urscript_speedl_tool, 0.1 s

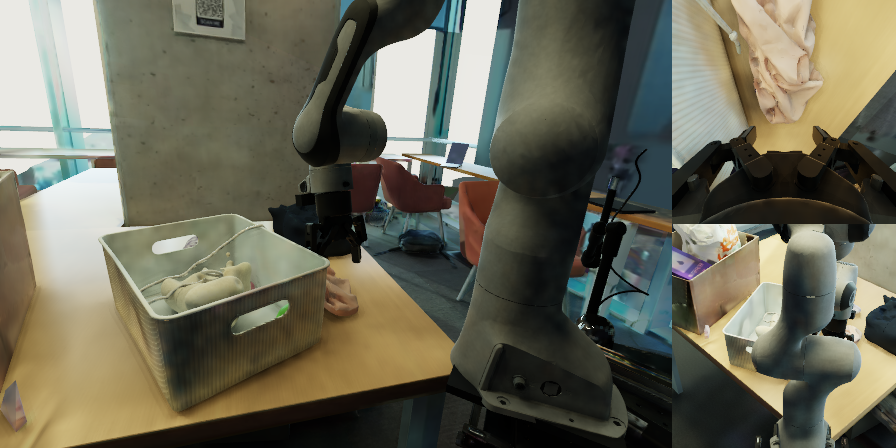R 22 308 684, 14 97 -19, 79 0 61, 85. Camera 415, 1 30 95, 100 -5 0

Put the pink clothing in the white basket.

speedl(in_tool([-0.028, 0.005, 0.098, 0.00, 0.00, 0.00]), a=5)
rq_move(0)
